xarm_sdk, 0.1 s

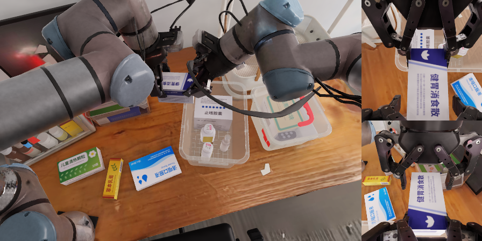R 445 63 238, -2 59 -80, 100 4 0, 55. L 442 132 234, 0 -17 -98, -100 -4 0, 87. Camera 74 6 747, 44 11 -89, 13 -99 -5
right.set_servo_cartesian([444.6, 62.9, 237.8, 179.7, -36.5, 92.7])
right.set_gripper_position(530)
left.set_servo_cartesian([442.0, 131.8, 234.2, 179.9, -10.0, -87.9])
left.set_gripper_position(840)

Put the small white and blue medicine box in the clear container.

right.set_servo_cartesian([444.2, 62.2, 235.0, 180.0, -36.1, 92.6])
right.set_gripper_position(144)
left.set_servo_cartesian([441.5, 138.6, 264.6, 179.8, -10.1, -88.0])
left.set_gripper_position(848)
